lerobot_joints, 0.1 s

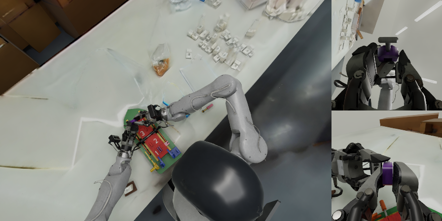R joints 17 -52 -48 -100 3 -4 -51, 489 -12 252, 52 84 16, 86 -51 -11, 15. L joints -10 -52 42 -98 -116 -45 -20, 490 13 242, 52 -85 9, 27 27 92, 29. Camera 209 44 1186, 20 -22 -95, -74 -68 0
{"right_j1.pos": 17.1, "right_j2.pos": -51.9, "right_j3.pos": -48.4, "right_j4.pos": -100.1, "right_j5.pos": 3.4, "right_j6.pos": -4.2, "right_j7.pos": -50.9, "right_grip.pos": 12, "left_j1.pos": -10.3, "left_j2.pos": -51.8, "left_j3.pos": 42.0, "left_j4.pos": -97.7, "left_j5.pos": -115.9, "left_j6.pos": -45.1, "left_j7.pos": -20.4, "left_grip.pos": 24}

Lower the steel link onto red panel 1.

{"right_j1.pos": 17.1, "right_j2.pos": -52.0, "right_j3.pos": -48.4, "right_j4.pos": -100.0, "right_j5.pos": 3.5, "right_j6.pos": -4.2, "right_j7.pos": -50.9, "right_grip.pos": 0, "left_j1.pos": -10.3, "left_j2.pos": -51.8, "left_j3.pos": 42.0, "left_j4.pos": -97.7, "left_j5.pos": -115.9, "left_j6.pos": -45.1, "left_j7.pos": -20.4, "left_grip.pos": 38}
